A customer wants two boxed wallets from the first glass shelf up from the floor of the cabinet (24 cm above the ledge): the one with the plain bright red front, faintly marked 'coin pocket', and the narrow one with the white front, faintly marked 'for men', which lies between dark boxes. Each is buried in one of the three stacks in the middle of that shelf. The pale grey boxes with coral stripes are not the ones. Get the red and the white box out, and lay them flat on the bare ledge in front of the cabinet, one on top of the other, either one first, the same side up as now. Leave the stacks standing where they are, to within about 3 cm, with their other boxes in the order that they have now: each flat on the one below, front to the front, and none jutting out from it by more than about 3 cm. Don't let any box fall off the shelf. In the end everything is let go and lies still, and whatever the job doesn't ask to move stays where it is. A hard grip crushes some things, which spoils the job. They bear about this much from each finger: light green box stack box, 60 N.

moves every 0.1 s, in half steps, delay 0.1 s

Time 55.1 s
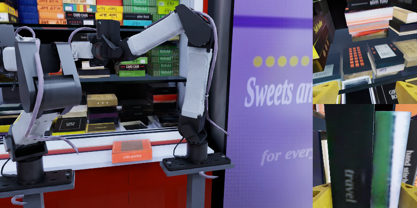C511 R441499503454498589497400496063 L398517469493518598600507506061

R556490433504508511490
R565488437503508512490
R565490448503508512490
R579486465503508512490
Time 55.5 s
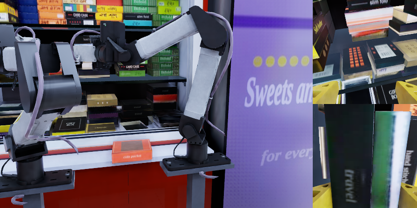C511 R446501492455497589497400495063 L398517469493518598600507506061

R590488479502508510490
R580494488503508508490
R581496495501506507490 L508498506502502501534
R583504506 L516496509503502499534
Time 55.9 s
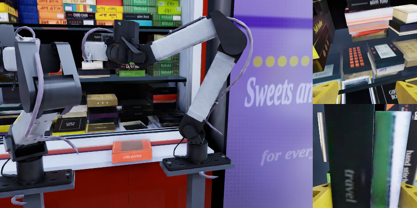C511 R457499488457494590501400494063 L398517469493518598600507506069

R580512512 L516494509504502500517
R583512511498502499490 L527488519506502501500
R580512507 L538484528509500500500
R566518503 L540484529509500500500
